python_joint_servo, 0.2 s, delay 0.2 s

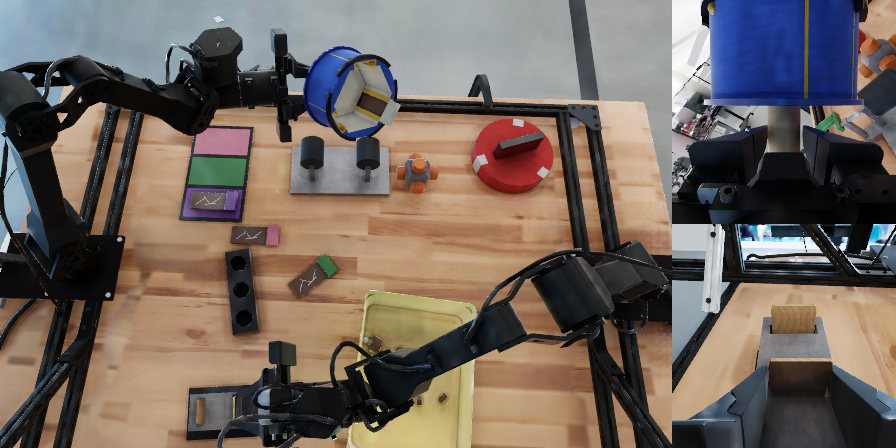R joints 25 140 91 25 18 7, -226 142 80, -9 92 -38, 100 10 1, 33. L joints 46 112 52 49 31 -119, 297 40 166, 24 -96 -16, -59 -1 -81, 30. Camera -232 -10 863, 37 3 -93, 4 -100 -1
right.servo_j([0.445, 2.435, 1.593, 0.439, 0.322, 0.122])
right.gripper.move(0.033)
left.servo_j([0.801, 1.949, 0.916, 0.851, 0.543, -2.084])
left.gripper.move(0.030)

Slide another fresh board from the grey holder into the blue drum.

right.servo_j([0.440, 2.289, 1.633, 0.237, 0.315, 0.128])
right.gripper.move(0.000)
left.gripper.move(0.000)
